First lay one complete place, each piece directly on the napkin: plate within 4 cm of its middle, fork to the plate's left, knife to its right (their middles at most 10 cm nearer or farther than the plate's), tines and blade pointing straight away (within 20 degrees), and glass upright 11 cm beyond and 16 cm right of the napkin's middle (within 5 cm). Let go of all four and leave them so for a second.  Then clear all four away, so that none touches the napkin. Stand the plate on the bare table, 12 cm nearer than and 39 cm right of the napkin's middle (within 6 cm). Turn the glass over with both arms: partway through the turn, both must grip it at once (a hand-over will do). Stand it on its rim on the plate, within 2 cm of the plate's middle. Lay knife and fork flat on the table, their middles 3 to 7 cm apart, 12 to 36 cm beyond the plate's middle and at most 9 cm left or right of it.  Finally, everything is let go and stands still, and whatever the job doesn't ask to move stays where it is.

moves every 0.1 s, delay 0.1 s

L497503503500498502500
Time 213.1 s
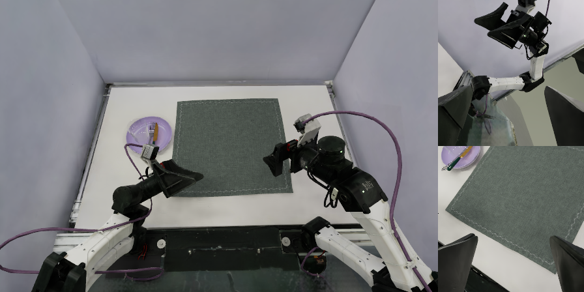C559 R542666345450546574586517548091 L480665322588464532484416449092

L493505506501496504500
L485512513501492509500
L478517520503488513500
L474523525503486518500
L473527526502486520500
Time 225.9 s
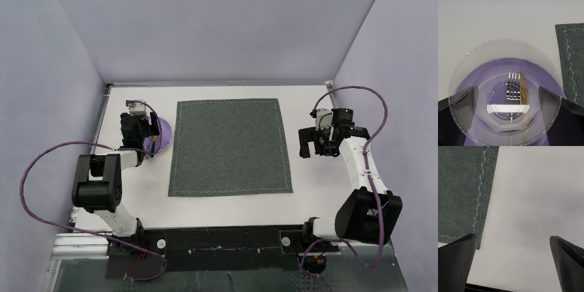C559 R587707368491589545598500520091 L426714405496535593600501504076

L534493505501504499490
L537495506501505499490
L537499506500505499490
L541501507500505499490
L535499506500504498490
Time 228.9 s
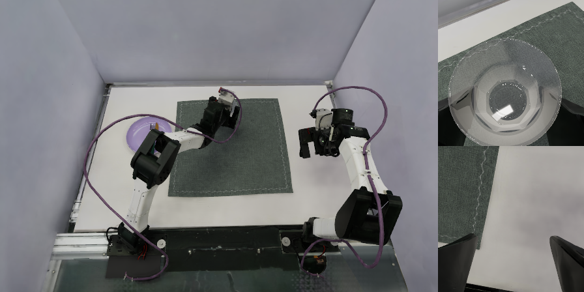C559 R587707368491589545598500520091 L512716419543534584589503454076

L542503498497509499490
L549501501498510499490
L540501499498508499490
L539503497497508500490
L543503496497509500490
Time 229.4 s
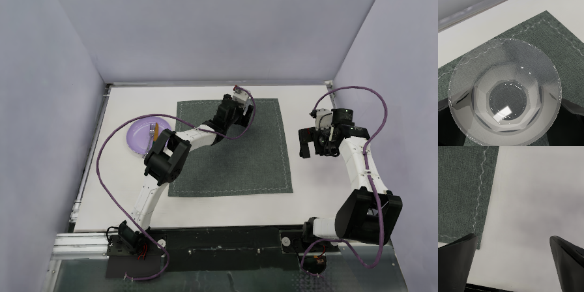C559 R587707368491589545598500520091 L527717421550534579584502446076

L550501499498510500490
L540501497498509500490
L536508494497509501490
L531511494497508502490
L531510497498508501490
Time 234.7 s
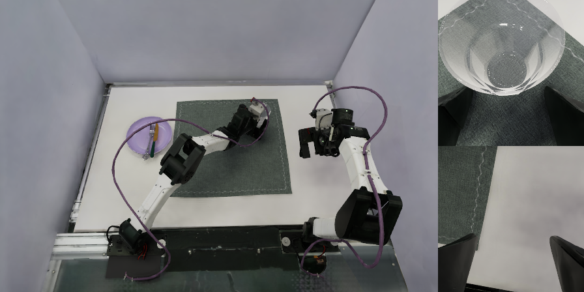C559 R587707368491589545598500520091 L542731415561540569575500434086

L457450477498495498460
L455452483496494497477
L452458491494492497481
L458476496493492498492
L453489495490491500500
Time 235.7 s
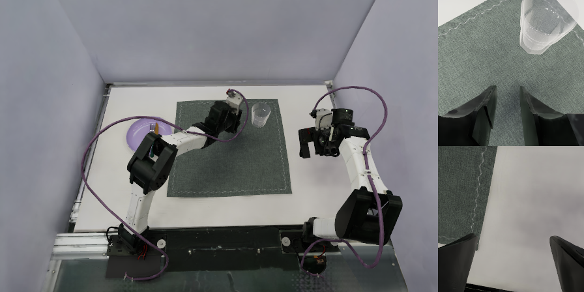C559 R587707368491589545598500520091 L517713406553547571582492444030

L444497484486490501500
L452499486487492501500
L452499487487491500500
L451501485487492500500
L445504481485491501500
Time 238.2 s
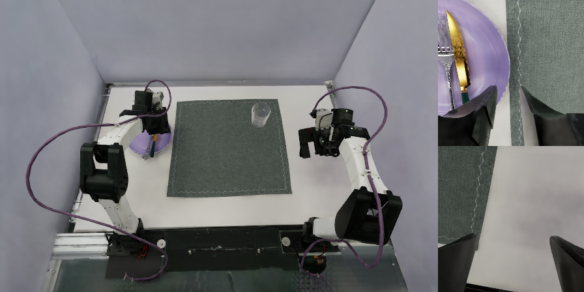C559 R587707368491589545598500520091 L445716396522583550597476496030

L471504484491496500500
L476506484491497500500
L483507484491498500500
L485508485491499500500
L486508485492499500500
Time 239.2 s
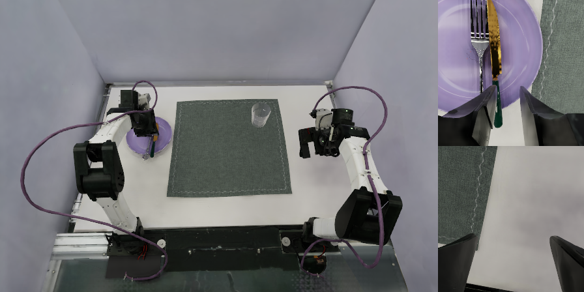C559 R587707368491589545598500520091 L433718394519587545597477505030

L493505487494499500500
L495504487494500499500
L495504488495500499500
L495504488495500500500
L495504488495500500500
L494504488495500500500
L494504488495500500500
L494504488495499500500
L494504488495499500500
L495504488495499500500
L495504488495499500500
L494504488495499500500
L494504488495499500500
L494504488495499500500
L495504488495499500500
L495504488495499500500
L495504489495499500500
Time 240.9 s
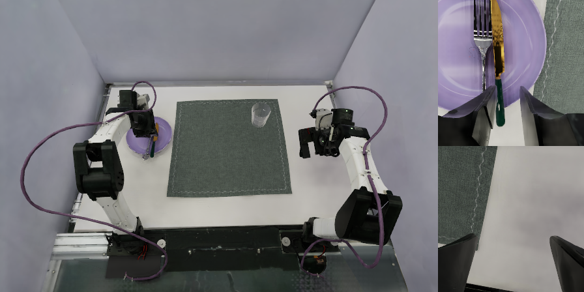C559 R587707368491589545598500520091 L432718393519588544597477505030

L495503490496500500500
L495503490496500500500
L495503491496500500500
L496503491496500500500
L497503491496500499500
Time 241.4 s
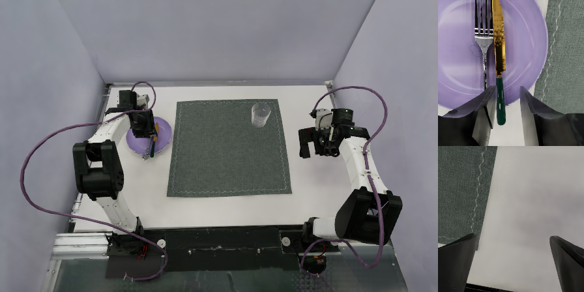C559 R587707368491589545598500520091 L432718393519588543597477505030

L496503492496500499500
L496503492497500500500
L497504492496500500500
L498506491496500500500
L500511491495501500500
L501516490494501499500
L501522490492501499500
L502524490492501499500
L502522491492501499500
L502518492494501499500
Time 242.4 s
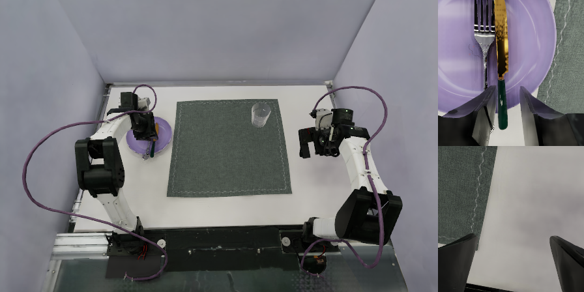C559 R587707368491589545598500520091 L432723392519590538597477507030

L502515492494501500500
L501512493495501500500
L501512494495501500500
L501510494496501500500
L501508495497501500500
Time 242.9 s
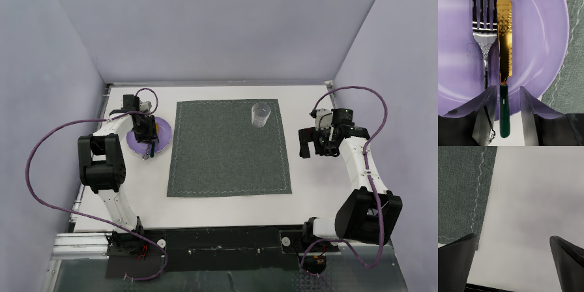C559 R587707368491589545598500520091 L432728391520592533597477508030

L501507496497501500500
L501505496
L501505495
L501503496
L501501496
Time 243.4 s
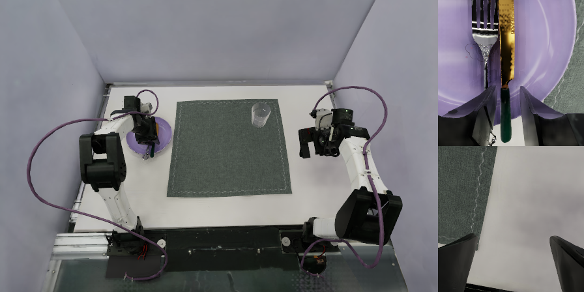C559 R587707368491589545598500520091 L432730391520593532597477508030

L501501496
L501501496
L501501496
L501501496
L501501496
L501501496
L501501496
L501501496
L501501497
L501500498
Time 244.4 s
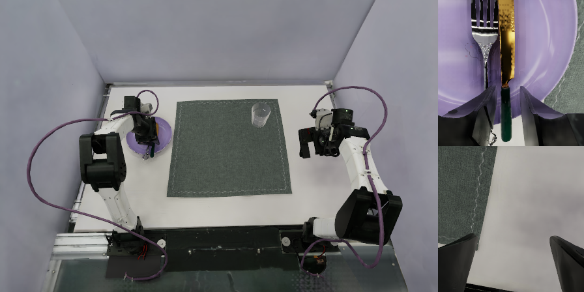C559 R587707368491589545598500520091 L432730391520593532597477508030

hold
hold
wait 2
L500500500500500499470
L500500500500500500470
L500500500500500500481
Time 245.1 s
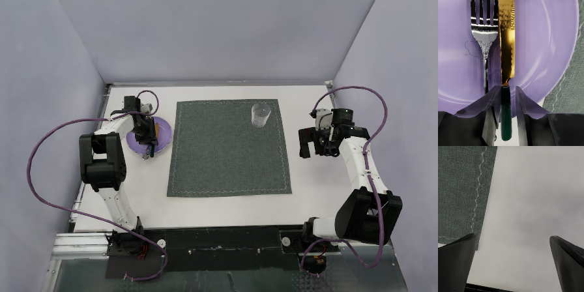C559 R587707368491589545598500520091 L432730390520593531597477508015

L501500500500500500490
L500500500500500500490
L500500500500500500490
L500494500
L500487500
L504473500
L507460500
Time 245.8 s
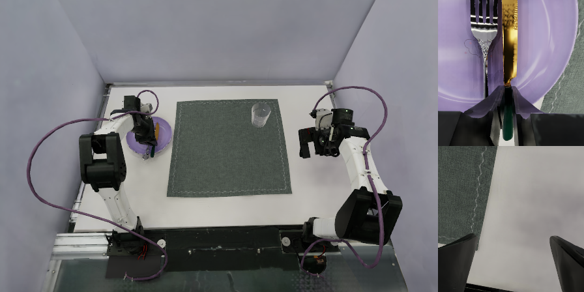C559 R587707368491589545598500520091 L432728390520593530597477508011

L506465499
L519469496502499500490
L529473491
L530476492503498500490
L535480493504497500490
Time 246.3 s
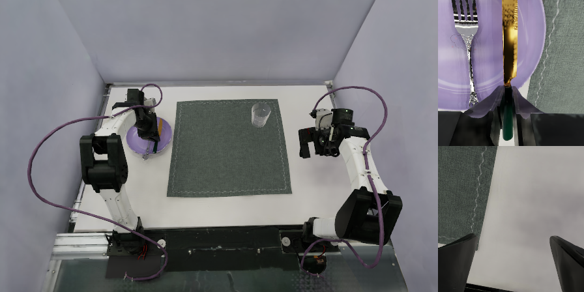C559 R587707368491589545598500520091 L438721390521593529597477504011

L535486494504495500490
L537492493504494500490
L528495494503494500490
L530496495504494500490
L532494498505493500490
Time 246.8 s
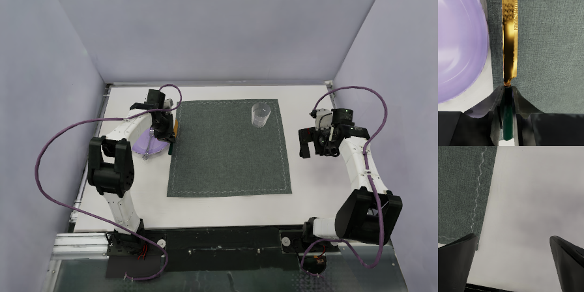C559 R587707368491589545598500520091 L456719387523593528597476501011

L536495498506493501490
L529494499506493501490
L531494499506494500490
L531495499506493500490
L534497500506492500490
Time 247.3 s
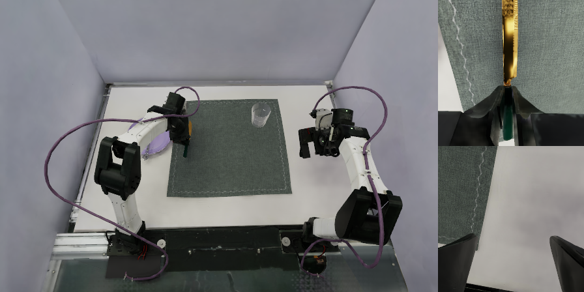C559 R587707368491589545598500520091 L469719385522593530597477500011

L528497501505493500490
L532498501505493499490
L533499503505493499490
L537500506505492500490
L532500507505493500490
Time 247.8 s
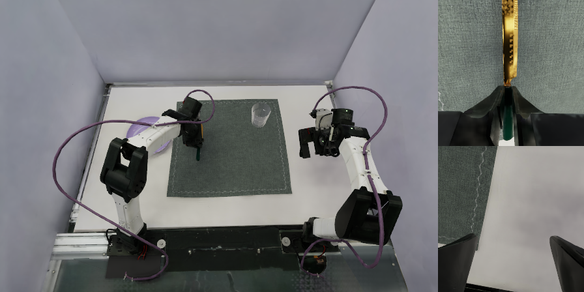C559 R587707368491589545598500520091 L482720381521592532597477501011

L534499507505493499490
L534499506506493499490
L538498508506492500490
L531498508506493500490
L534499506505494499490
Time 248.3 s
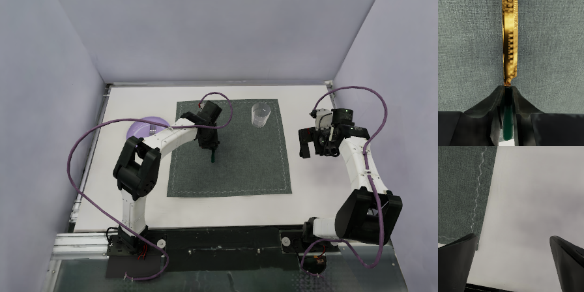C559 R587707368491589545598500520091 L498721380521591535597477500011

L533500504505493500490
L538500506505492500490
L529500505504493501490
L531501501504493501490
L530501500503493501490
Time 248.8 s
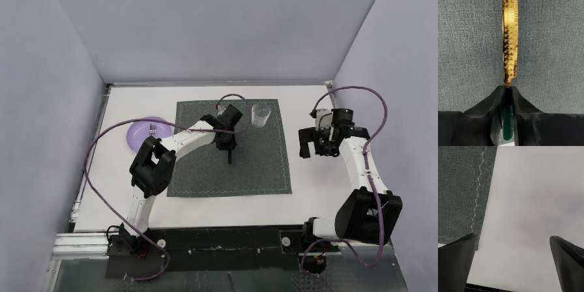C559 R587707368491589545598500520091 L514722379522590537597476499011

L535500503504493501490
L527501504504493501490
L528502501503493501490
L529502500503493502490
L536501502504493501490
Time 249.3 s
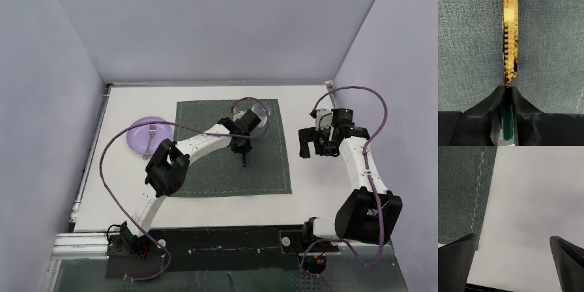C559 R587707368491589545598500520091 L528723377522589539597476499011

L527501503504493501490
L522506500503493502490
L518508500502493503490
L518508504503493502490
L513508505503494502490
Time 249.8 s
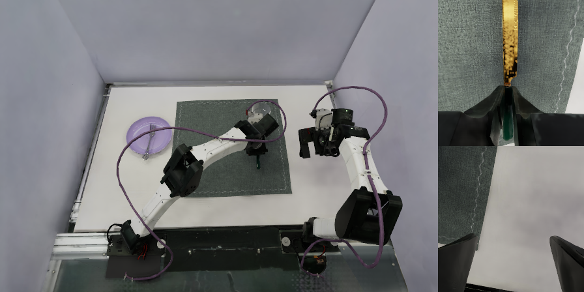C559 R587707368491589545598500520091 L543724376523588541597476499011

R500499500 L504512503503494502490
R500498500 L500511505503494502490
R500498500 L499510506503494501490
R500498500 L499512507503494501490
R500497500 L500513507503495501490
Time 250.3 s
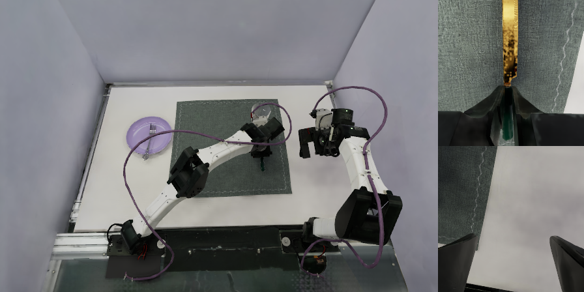C559 R587707368491589545598500520091 L545728375521589540597477500011

R500497500 L500511507504495500490
R500496500 L500510508504495500490
R500495500 L499511508504495500490
R500495500 L499509508504495500490
R501495501 L498509508504495500490
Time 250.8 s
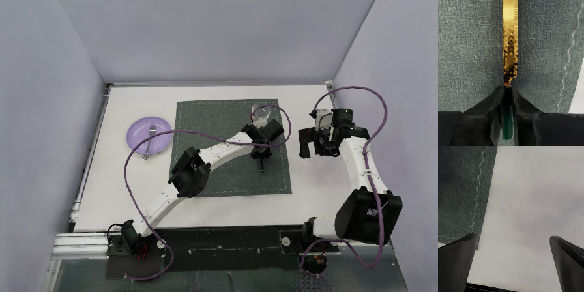C559 R587708367491589545598501520091 L546730375521589541597477500011

R501494502 L497509507503495501490
R501494502 L497507507503495501490
R501494502 L497506507503495501490
R501494502 L497505506503495501490
R501494502 L498504507504495500490
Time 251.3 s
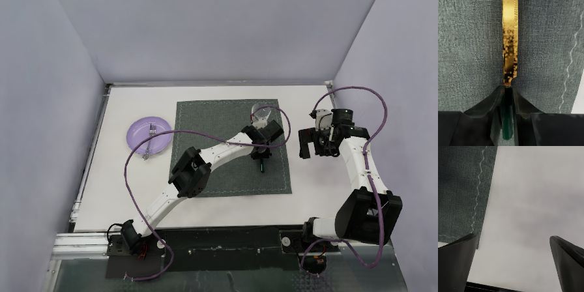C559 R587708367490589544598501520091 L546732375521589541597477500011

R501494502 L498503507504495500490
R501494503 L497504507504495500490
R501495503 L497503507503495501490
R501497502 L497503506503495501490
L497501506503495500490
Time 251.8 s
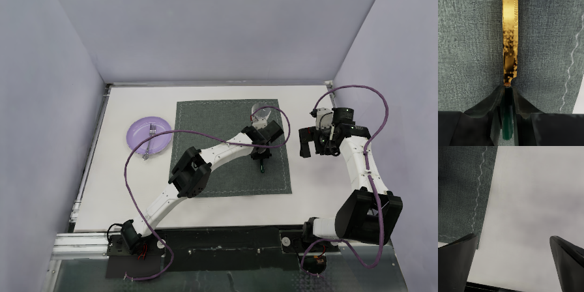C559 R587706367491589545598500520091 L546732375521589541597477500011

L497501506503495500490
L497501506503495500490
L497501506503495500490
L497501506503495500490
L498501506503496501490
L499499504503497500490
L500498504
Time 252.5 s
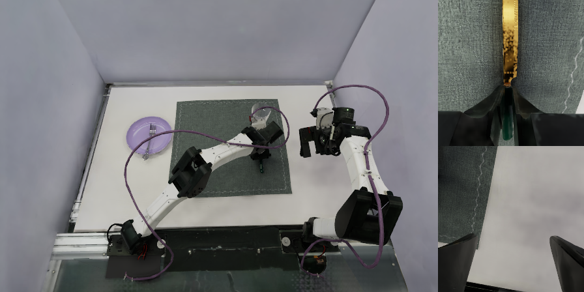C559 R588706368491589545598500519091 L545733376519589542597478503011

L500498503
L500498502
L500498501
L500497500
L499497500
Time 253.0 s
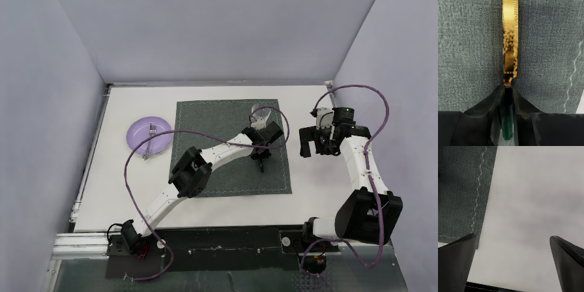C559 R588706368491589545598500520091 L545733377519588544597477504011

L499498501
L499497501
L499497500501500500520
L499497500501500500520
L499497500500500500518
L495499498
L494500498
L494499498
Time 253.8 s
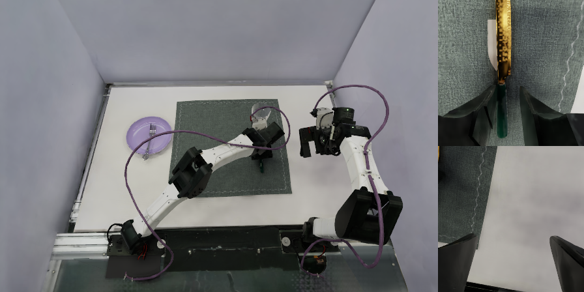C559 R588706368491589545598500520091 L547733377521587545597476503030

L494499498
L494492498
L494485498
L490470498
L488456500
L474457502500500502500
L461461504500500503500
L458467505
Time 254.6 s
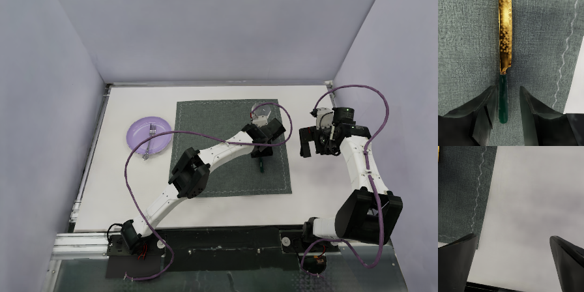C559 R588706368491589545598500520091 L544727376518588544598478504030

L454469511501501502500
L454474513
L451481510501503501500
L466483509502504500500
L470480510502504498500
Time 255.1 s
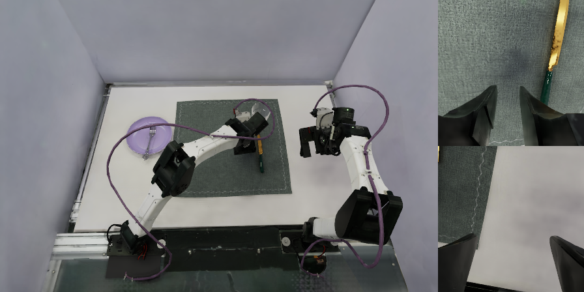C559 R588706368491589545598500520091 L526724377511590542599485507030

L469480510503505498500
L459483507501505499500
L468481508502504498500
L468479511503504498500
L468481510503504498500
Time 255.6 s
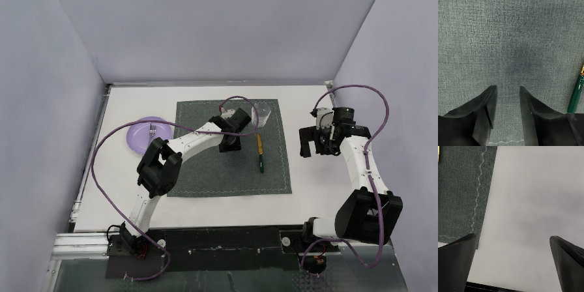C559 R588706368491589545598500520091 L512722379509590542599487507030

L460485507501505500500
L468485506501504499500
L466484508502504499500
L466485507502505499500
L459487506501505500500
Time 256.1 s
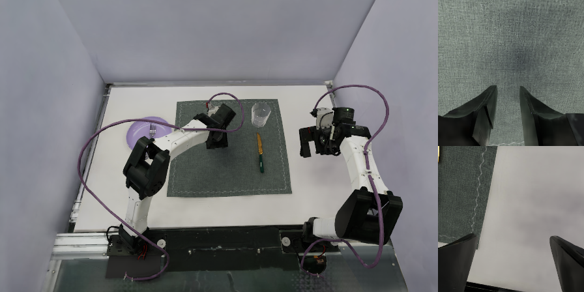C559 R588706368491589545598500520091 L499721381507590542599489506030

L468486507501504499500
L467486507502504499500
L466487506502505499500
L459488504501506500500
L467487506502505499500
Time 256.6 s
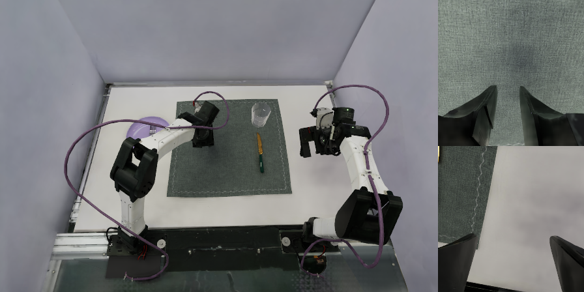C559 R588706368491589545598500520091 L485721383505591541599492506030

L467486507502505499500
L466488506502506500500
L460489505501506500500
L467489504501505500500
L466488505502505500500
